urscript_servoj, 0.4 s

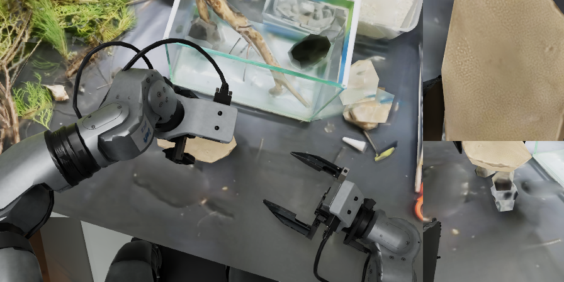R joints 9 -25 -9 3 21 -14 69, 208 -138 70, 50 84 -20, 86 -51 0, 79. L joints -72 34 -63 4 -9 47 -67, 274 -6 64, -11 -40 -91, -98 21 3, 67. Camera 149 7 713, 18 -6 -98, 0 -100 6
servoj([0.1645, -0.4448, -0.1528, 0.0530, 0.3626, -0.2479, 1.1979]) # right
rq_move(3) # right
servoj([-1.2527, 0.5865, -1.0963, 0.0658, -0.1589, 0.8134, -1.1641]) # left
rq_move(40) # left

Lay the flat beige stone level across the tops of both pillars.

servoj([0.1662, -0.4460, -0.1634, 0.0591, 0.3797, -0.2501, 1.2030]) # right
rq_move(1) # right
servoj([-1.2668, 0.5817, -1.0924, 0.0652, -0.1555, 0.8031, -1.1659]) # left
rq_move(173) # left
